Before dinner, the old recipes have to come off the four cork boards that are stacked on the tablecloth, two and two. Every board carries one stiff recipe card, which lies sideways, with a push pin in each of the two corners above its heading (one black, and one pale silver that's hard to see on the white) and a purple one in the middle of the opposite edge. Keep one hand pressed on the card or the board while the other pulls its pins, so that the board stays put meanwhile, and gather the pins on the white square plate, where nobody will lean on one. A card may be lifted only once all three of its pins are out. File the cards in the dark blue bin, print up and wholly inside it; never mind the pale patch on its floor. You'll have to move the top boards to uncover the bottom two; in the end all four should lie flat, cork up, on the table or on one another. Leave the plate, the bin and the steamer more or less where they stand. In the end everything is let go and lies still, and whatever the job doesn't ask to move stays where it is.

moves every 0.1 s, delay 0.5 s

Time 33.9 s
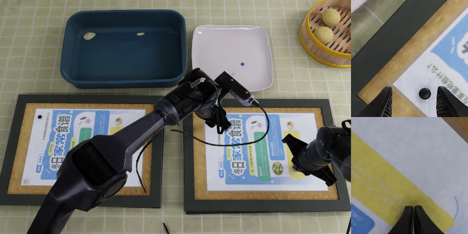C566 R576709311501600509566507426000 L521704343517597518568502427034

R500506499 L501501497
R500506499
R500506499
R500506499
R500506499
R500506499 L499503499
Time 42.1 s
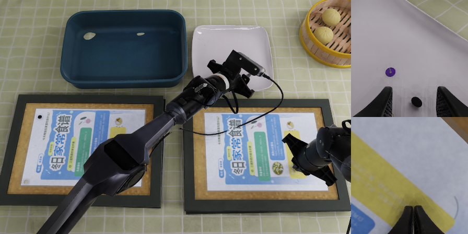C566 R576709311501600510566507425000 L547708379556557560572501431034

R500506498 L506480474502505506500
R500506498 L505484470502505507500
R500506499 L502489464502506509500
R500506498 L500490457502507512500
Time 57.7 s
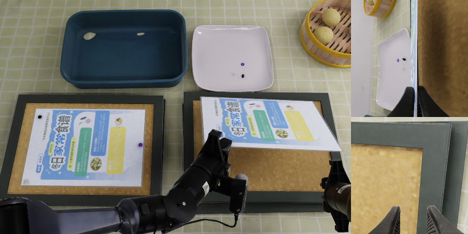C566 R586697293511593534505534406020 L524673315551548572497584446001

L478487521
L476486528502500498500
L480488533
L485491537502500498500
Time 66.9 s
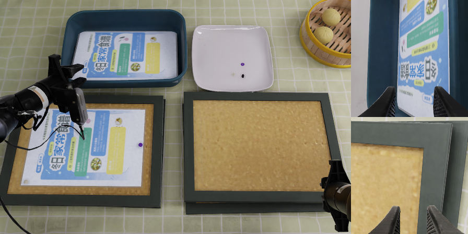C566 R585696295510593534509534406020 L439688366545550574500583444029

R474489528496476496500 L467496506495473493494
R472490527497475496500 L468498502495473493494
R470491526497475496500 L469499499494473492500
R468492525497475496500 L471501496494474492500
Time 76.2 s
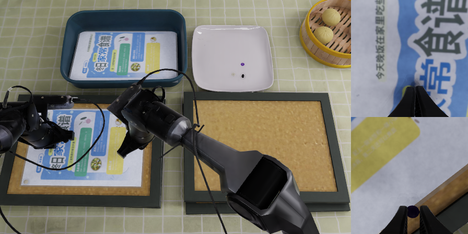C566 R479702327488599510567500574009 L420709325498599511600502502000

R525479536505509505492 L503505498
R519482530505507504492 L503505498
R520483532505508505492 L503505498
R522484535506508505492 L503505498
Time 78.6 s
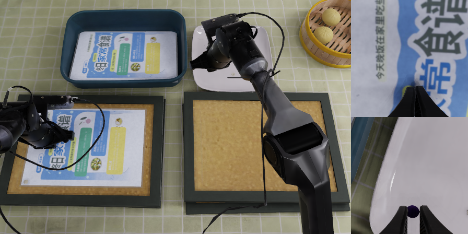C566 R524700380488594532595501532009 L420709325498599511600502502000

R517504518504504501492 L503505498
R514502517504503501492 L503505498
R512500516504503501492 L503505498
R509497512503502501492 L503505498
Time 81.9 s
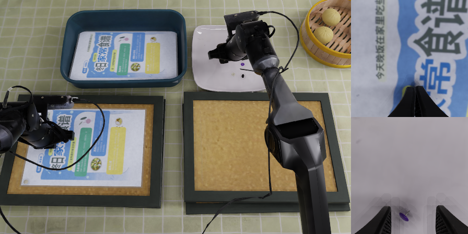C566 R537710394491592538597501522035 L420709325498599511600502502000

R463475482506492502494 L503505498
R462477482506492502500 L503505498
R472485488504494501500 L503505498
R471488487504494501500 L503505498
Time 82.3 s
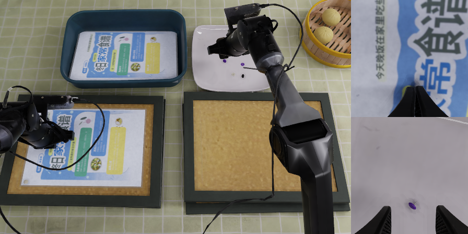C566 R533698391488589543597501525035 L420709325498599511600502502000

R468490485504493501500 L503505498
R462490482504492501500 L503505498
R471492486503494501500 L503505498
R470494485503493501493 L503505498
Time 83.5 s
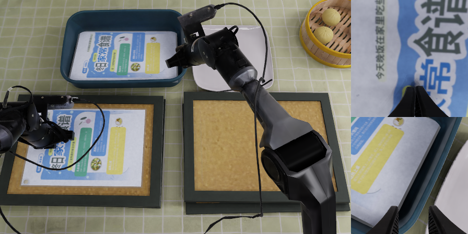C566 R501686377472582550588501547023 L420709325498599511600502502000

R468505482503493501492 L503505498
R463507478503492501500 L503505498
R471505483502494501500 L503505498
R471507482502494501500 L503500498
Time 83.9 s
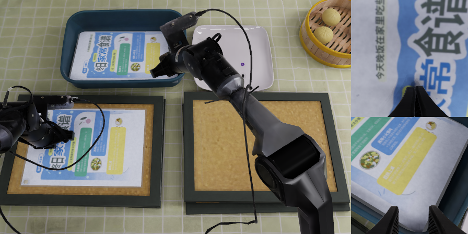C566 R491687372467581550584501554023 L420709325498599511600502502000

R470511480502493501500 L502494498
R466514477502492501500 L502490499499500500500
R473512481501493500500 L502490499
R472514480501493500494 L500485499500500500514
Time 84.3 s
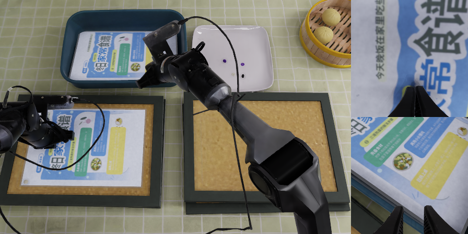C566 R481688366462579549580501560016 L420709325498599511600502502000

R471517478501493500494 L497480499501500501506
R467520475501492500500 L496476499
R474518479500494500500 L496480500
R474518478500494499500 L489485490501496501508
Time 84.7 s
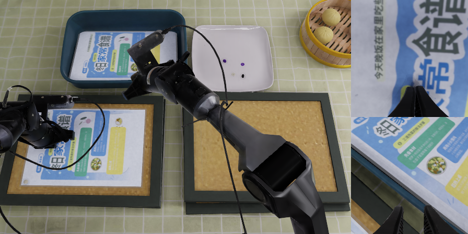C566 R472689360457577548576501565016 L420709324499600510600501502000

R473519476501493500500 L482489480500492501509
R469520472501492500500 L477492470500490500506
R476517478501493500500 L482494476499492500500
R476518476501493500500 L484496473500492500512
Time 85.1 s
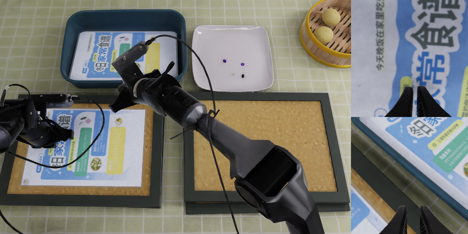C566 R463693354453576546571501571009 L421705324499599510600501502003

R475518474501493500500 L484497469500491500512
R472520470501492500500 L482498463500489500507
R478517475501494499500 L486497473500492500500
R481518478501494499491 L489498477501493500509
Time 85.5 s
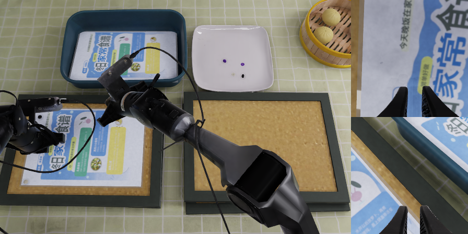C566 R455697347449575543566501575009 L415704317498599510599501512011

R485518481501495500491 L491498478501493501508
R486519483500496500500 L492499478501493501505
R489516487500497499500 L494498486501496501500
R492517492 L495496494
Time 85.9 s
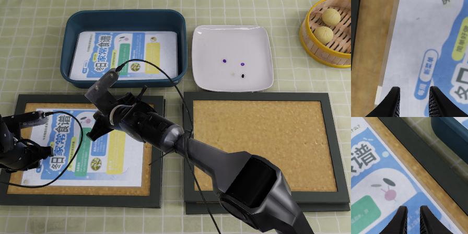C566 R448700339446574540560501580009 L410705307497600508597501523022

R495517496 L496495499
R496516498 L497495501
R498515497 L497495501
R500515496 L497495501
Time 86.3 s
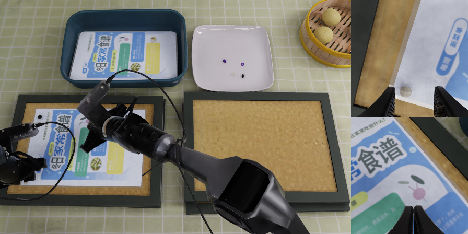C566 R444704335444573539557501582000 L408706300497600507596501529030

R501514496 L498496500
R501514495 L498497500
R501514496 L499498500
R501513496
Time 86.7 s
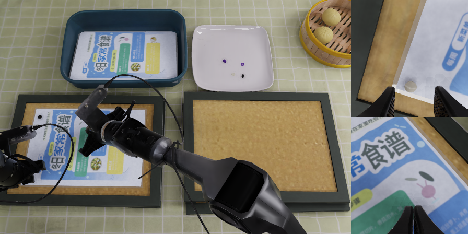C566 R443707335444573539557501582000 L407705300497600507595501530030

R501512496
R502512495
R502511495
R502512495
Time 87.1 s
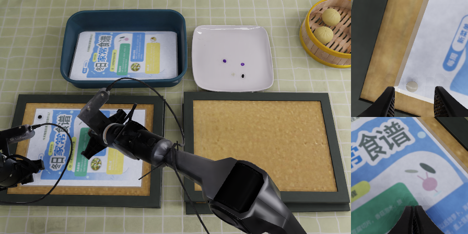C566 R444709334443573539557501582000 L407705300496600509595501530030

R502512495499499497500
R502512495499499497500
R502511495
R502510496
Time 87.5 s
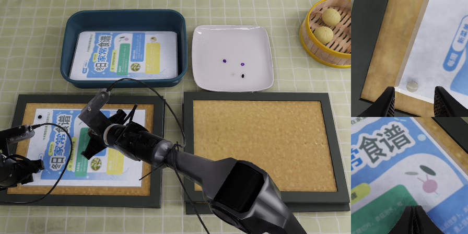C566 R444709334443572539557501582000 L407705300496600509595501530030

R502510496
R502509496
R501508497
R501508497 L500504499
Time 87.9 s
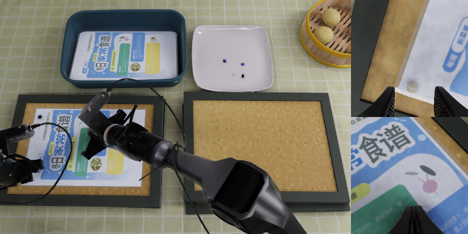C566 R444709334443572540557500582000 L407704300496600509595501530030

R501508497 L500507497
R501507497 L501511496
R501506497 L501513496
R501506497 L500512497
R501505498 L500513498
R500505498 L500514498
R500505498 L500513498
R500505498 L500511498
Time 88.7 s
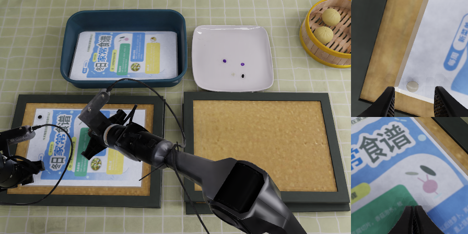C566 R444709334442572540557500582000 L407706300496600509595501530030

R500505498 L500510498
R500505498 L500508498499499499469
R500505498 L501507497499499499469
R500505498 L501506497499499499483
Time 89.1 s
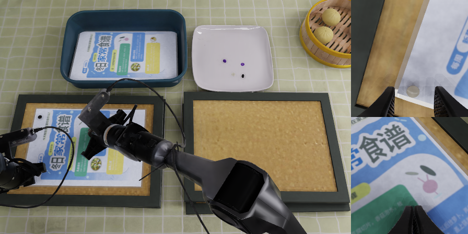C566 R444709334442572540557500582000 L407708300496599509595501530030

R501505498 L501506497499499499492
R501505498 L502506497499500499492
R501505498 L502506497499500499492
R501505498 L502505497
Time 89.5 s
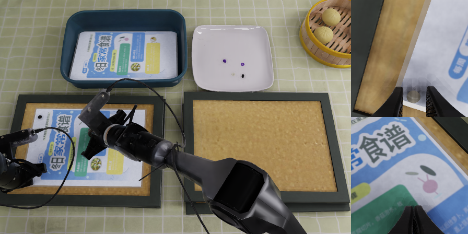C566 R443709334442572540557500582000 L407709300496599510595501530009

R501505498 L501505497
R501505498 L501505497
R501505498 L502505497
R501505498 L502505497
R501505498 L502505497
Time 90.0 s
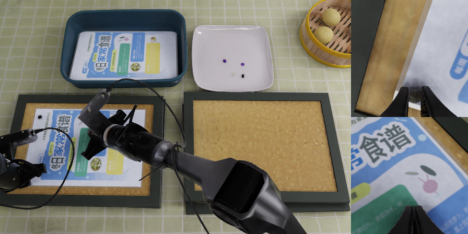C566 R443709334442572540557500582000 L407709300496599510596501529009

R501505498 L501505497
R501505498 L501505497
R501505498 L501499499
R501505498 L500493500500500500492
R501505498 L500487500
R501505498 L500481500
R501505498 L500479501
R501505498 L500480501
R501505498 L499483514503503501492
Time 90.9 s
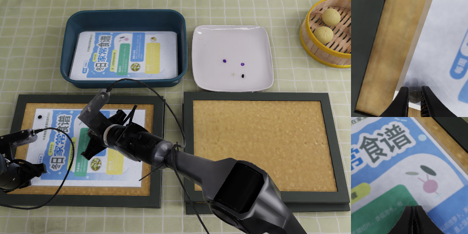C566 R443709334442572540557500582000 L407709300496599510596501529009

R501505498 L499484528505506502492
R501500499 L500484540507509503492
R501494499 L503486545508510503492
R500489499 L504486547508510503492
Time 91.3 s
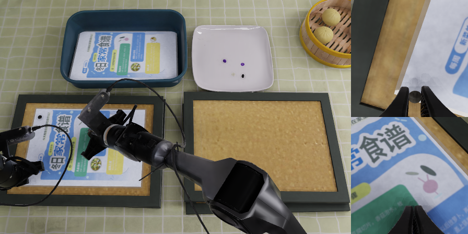C566 R443709334442572540557500582000 L407705300496599510596501529009

R500490499 L503490534506508502492
R502485501 L505490534506508502492
R503479503 L508489537507509503492
R504474504 L510487545509510503492
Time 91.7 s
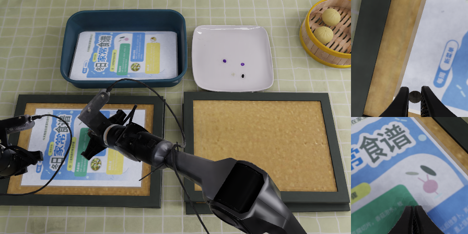C566 R443709334442572540557500582000 L407700309495599515597501522009

R503474506 L508489535507507502492
R512471512502502504500 L509489535507507502492
R522468517502503505500 L512489537507508502492
R530464521503504505500 L515487544509510503492
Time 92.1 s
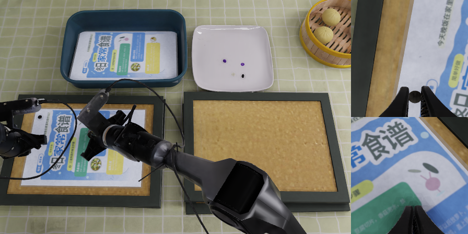C566 R444709333444574538556500583000 L409698320495598522599502514009

R522464523504504506500 L511489534507508502492
R523460524505504507500 L513489534507508502492
R525457524505504508500 L516488536508508502492
R531454524506504509500 L520487542509510502492
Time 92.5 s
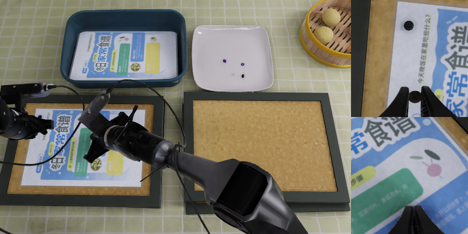C566 R448709331448578535556500583000 L412695331496596529600503506009

R521456523506504510500 L515489532508507502492
R522456523507505510500 L517489531508508502492
R526457522507505509500 L521489534508508502492
R532456522507506509500 L525487540509510502492
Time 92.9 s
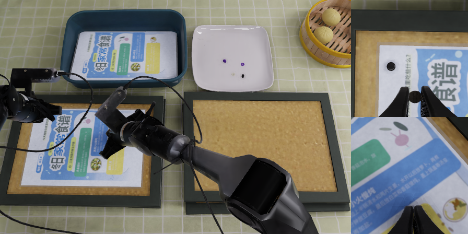C566 R459708332451580534558501581000 L417693342497594535600504498009

R523458521508505509500 L519489531507508502492
R525460521508505508500 L521489529507508502492
R529460519509506508500 L524489531508508502492
R535460518508506508500 L530487536509509501492
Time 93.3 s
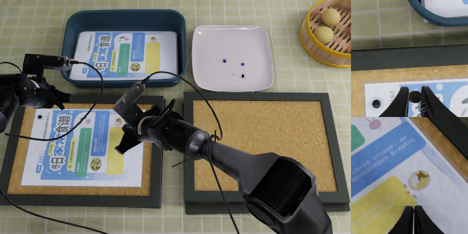C566 R469704334451580535561503579000 L423691352500591542599505490009

R525462519508506508500 L523489528508507501492
R526463518509506508500 L524489527508507501492
R530464516509507507500 L528489528508508501492
R537465514510507507500 L534488533509510501492
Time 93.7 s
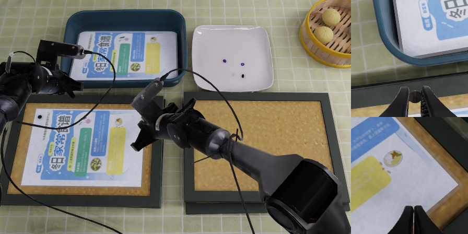C566 R479701334452580536563503577000 L430689361502588547598507481009

R527466516509506507500 L527489526508508501492
R527467515510506507500 L528490524508507501492
R531468513510507506500 L532489525508507500492
R537469510510508506500 L538489528509509500492
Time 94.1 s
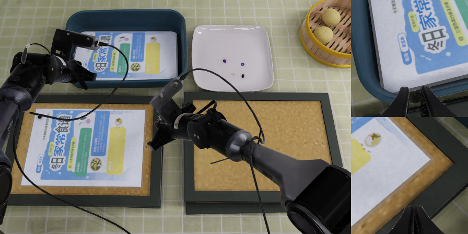C566 R489699334453579538566504575000 L438687369506585553596509475009

R528469513510507506500 L529489522508507500492
R523470513510507505500 L530490520508507500492
R521471513510507505500 L534490521508508500492
R524473512510507505500 L541490524509509500492
